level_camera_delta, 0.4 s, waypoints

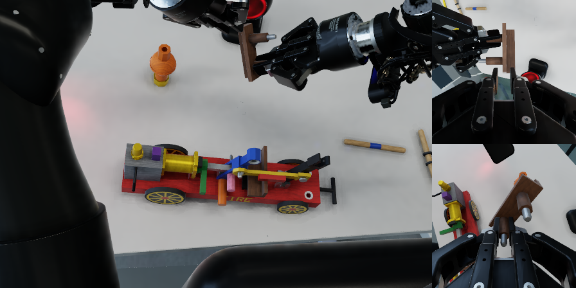R 184 649 450, -64 75 16, 33 8 94, 15. L 119 585 472, 61 75 26, -79 57 23, 20. Camera 883, 15 89 42, 99 -16 0

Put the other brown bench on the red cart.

R500500500500500500485 L522526508500501499499
